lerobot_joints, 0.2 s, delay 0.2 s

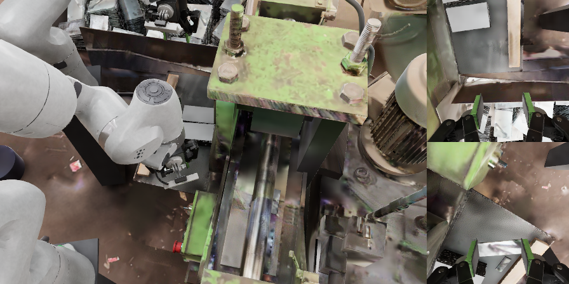R joints -13 -6 54 -159 10 156 111, 303 -64 87, 2 -1 -100, -98 -22 -2, 62. L joints -30 -34 28 -158 19 126 91, 352 284 224, 1 0 -100, -95 32 -1, 59. Camera 347 -490 974, 7 48 -87, 99 -14 0
{"right_j1.pos": -12.9, "right_j2.pos": -6.1, "right_j3.pos": 54.4, "right_j4.pos": -159.1, "right_j5.pos": 9.9, "right_j6.pos": 156.0, "right_j7.pos": 110.5, "right_grip.pos": 70, "left_j1.pos": -30.5, "left_j2.pos": -33.6, "left_j3.pos": 27.5, "left_j4.pos": -158.1, "left_j5.pos": 19.3, "left_j6.pos": 126.2, "left_j7.pos": 90.7, "left_grip.pos": 68}

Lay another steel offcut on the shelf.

{"right_j1.pos": -11.8, "right_j2.pos": 11.0, "right_j3.pos": 46.4, "right_j4.pos": -155.0, "right_j5.pos": -24.0, "right_j6.pos": 161.5, "right_j7.pos": 137.6, "right_grip.pos": 24, "left_j1.pos": -30.5, "left_j2.pos": -33.6, "left_j3.pos": 27.5, "left_j4.pos": -158.1, "left_j5.pos": 19.3, "left_j6.pos": 126.2, "left_j7.pos": 90.7, "left_grip.pos": 68}
